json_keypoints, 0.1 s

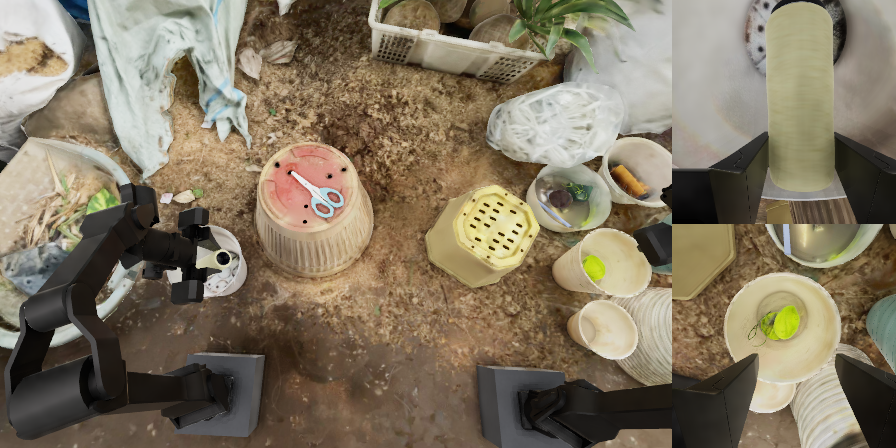R 301 -490 249, 2 -2 -100, 32 -95 2, 53. L 257 340 125, 3 -41 -91, 99 11 -2, 37. Camera 118 83 824, 32 1 -95, 5 -100 0
{"right": {"points": [298.6, -488.2, 368.6, 289.4, -455.7, 247.8, 312.7, -525.0, 249.5]}, "left": {"points": [253.6, 389.1, 234.8, 285.5, 343.4, 124.7, 228.8, 337.1, 125.7]}}

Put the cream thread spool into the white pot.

{"right": {"points": [298.7, -488.3, 368.6, 289.3, -455.5, 247.8, 312.7, -525.1, 249.4]}, "left": {"points": [253.0, 388.9, 221.2, 290.2, 343.7, 110.9, 221.9, 336.1, 112.4]}}
